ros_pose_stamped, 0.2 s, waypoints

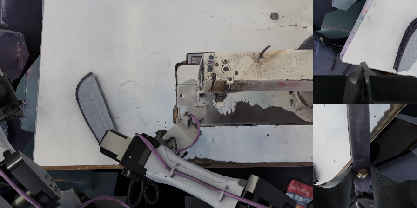R 125 -2 77, 21 -28 -94, -74 -67 4, 28. L 248 336 118, 15 -7 -99, 48 -87 14, 0. Camera 45 3 1059, 23 0 -97, -1 -100 0
right_pose: {position: {x: 0.1253, y: -0.0017, z: 0.0771}, orientation: {x: 0.900, y: -0.397, z: 0.155, w: 0.089}}
right_gripper: {position: 0.0283}
left_pose: {position: {x: 0.2479, y: 0.3363, z: 0.1178}, orientation: {x: 0.964, y: 0.250, z: 0.065, w: 0.055}}
left_gripper: {position: 0.0000}

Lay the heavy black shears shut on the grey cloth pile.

right_pose: {position: {x: 0.1535, y: 0.0687, z: 0.0933}, orientation: {x: 0.950, y: -0.259, z: 0.166, w: 0.051}}
right_gripper: {position: 0.0221}
left_pose: {position: {x: 0.2479, y: 0.3363, z: 0.1177}, orientation: {x: 0.964, y: 0.250, z: 0.065, w: 0.055}}
